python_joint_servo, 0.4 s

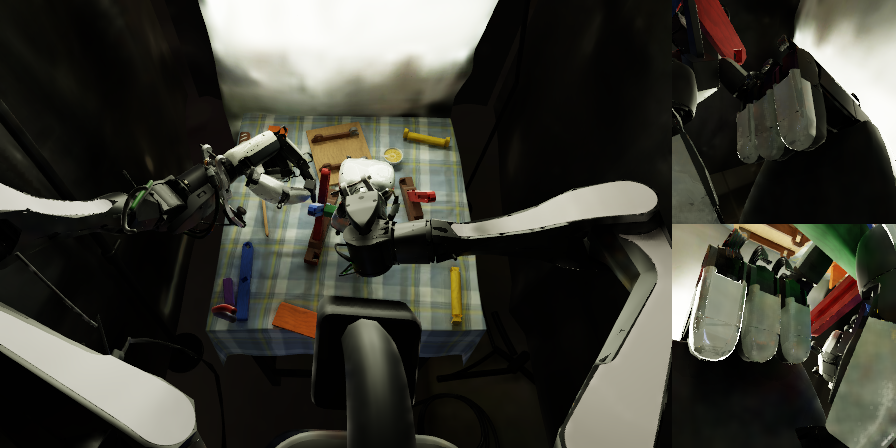R joints -18 -91 48 97 82 -132, 408 18 76, 18 67 -72, -97 25 -1, 19, tips 45 94 66, 46 49 71, 24 75 6, 38 73 -9, 50 73 -26. L joints 50 -54 66 5 -44 -6, 423 83 134, -24 -97 2, 97 -24 1, 16, tips 39 -93 70, 39 -50 72, 23 -73 11, 38 -73 -4, 48 -73 -18. Camera -12 25 755, 50 1 -86, 3 -100 1
right.servo_j([-0.307, -1.592, 0.842, 1.694, 1.434, -2.297])
right.gripper.move(0.019)
right.move_thumb(0.045, 0.094, 0.066)
right.move_index(0.046, 0.049, 0.071)
right.move_middle(0.024, 0.075, 0.006)
right.move_ring(0.038, 0.073, -0.009)
right.move_little(0.050, 0.073, -0.026)
left.servo_j([0.871, -0.951, 1.154, 0.082, -0.774, -0.111])
left.gripper.move(0.016)
left.move_thumb(0.039, -0.093, 0.070)
left.move_index(0.039, -0.050, 0.072)
left.move_middle(0.023, -0.073, 0.011)
left.move_ring(0.038, -0.073, -0.004)
left.move_little(0.048, -0.073, -0.018)

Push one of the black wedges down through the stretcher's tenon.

right.gripper.move(0.000)
left.servo_j([0.906, -0.992, 1.196, 0.083, -0.821, -0.117])
left.gripper.move(0.000)
